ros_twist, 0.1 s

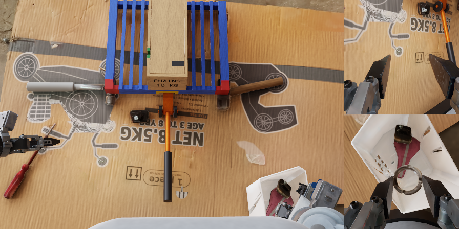R 120 -268 185, 13 -7 -99, -46 -89 0, 38. L 301 316 188, 20 -58 -79, -2 -81 59, 49. Camera 107 12 1219, 25 0 -97, -1 -100 0

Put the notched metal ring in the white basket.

right_twist: {linear: {x: -0.011, y: -0.032, z: 0.003}, angular: {x: 0.00, y: 0.00, z: 0.00}}
right_gripper: {position: 0.000}
left_twist: {linear: {x: 0.000, y: 0.000, z: 0.000}, angular: {x: 0.00, y: 0.00, z: 0.00}}
left_gripper: {position: 0.048}
